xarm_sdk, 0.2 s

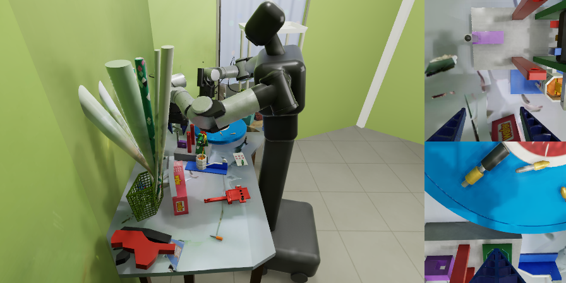R 346 -107 133, -1 26 -97, -100 -2 0, 0. L 446 96 197, 1 -21 -98, -100 -3 0, 57. Camera 58 1124 886, 17 -81 -57, -98 -20 0
right.set_servo_cartesian([346.2, -107.3, 133.3, 179.9, 15.0, -88.7])
right.set_gripper_position(0)
left.set_servo_cartesian([446.0, 96.4, 196.6, -179.9, -12.0, -88.5])
left.set_gripper_position(470)

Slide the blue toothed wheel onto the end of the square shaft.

right.set_servo_cartesian([346.1, -101.8, 133.3, 179.9, 15.0, -88.5])
left.set_servo_cartesian([446.0, 96.4, 196.7, -179.9, -12.0, -88.5])
left.set_gripper_position(479)
